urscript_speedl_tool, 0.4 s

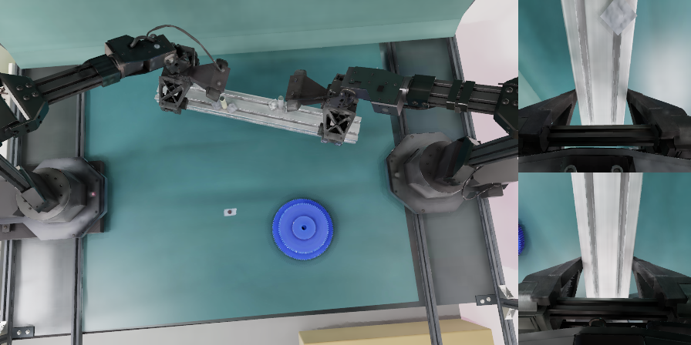R 163 876 308, -2 100 -1, 22 1 98, 61. L -189 885 389, 0 100 0, -22 0 -97, 61. Camera 989, -1 98 21, 100 1 0

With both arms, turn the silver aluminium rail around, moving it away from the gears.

speedl(in_tool([0.014, 0.127, 0.020, -0.02, -0.01, -0.50]), a=5) # right
rq_move(186) # right
speedl(in_tool([0.010, 0.056, 0.025, -0.01, 0.01, -0.51]), a=5) # left
rq_move(185) # left
